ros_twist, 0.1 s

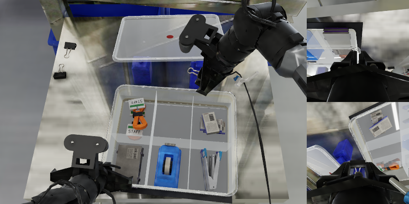R 397 -87 139, 20 28 -94, -89 46 -5, 32. L 199 137 66, 57 -4 -82, 7 100 0, 3. Camera 7 -14 705, 49 6 -87, 4 -100 -5

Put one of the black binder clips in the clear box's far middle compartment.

right_twist: {linear: {x: -0.130, y: 0.117, z: -0.100}, angular: {x: -0.13, y: 0.12, z: 0.83}}
right_gripper: {position: 0.020}
left_twist: {linear: {x: 0.000, y: 0.000, z: 0.000}, angular: {x: 0.00, y: 0.00, z: 0.00}}
left_gripper: {position: 0.000}
